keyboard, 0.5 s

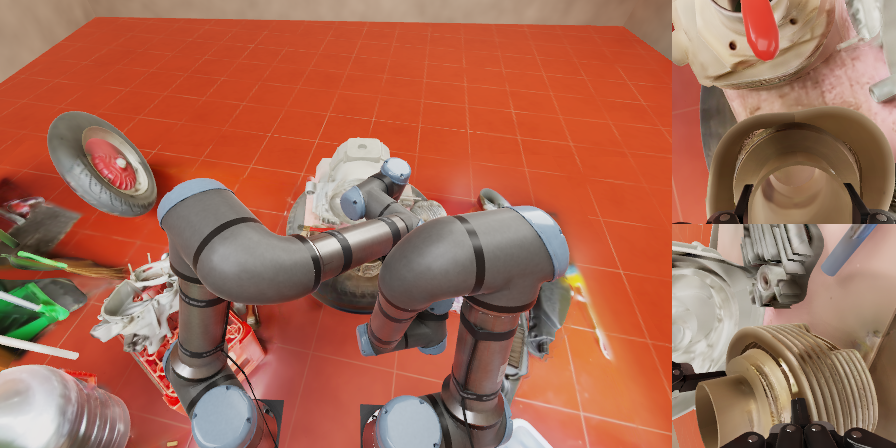R 145 859 579, -30 60 75, 22 80 -55, 0. L 102 836 640, -15 99 7, 44 1 90, 62. Camera 1183, 0 77 64, 100 0 0

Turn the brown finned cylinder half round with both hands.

R> d10 w8 i1 q8 j1 x1 L> w1 q13 l1 x40
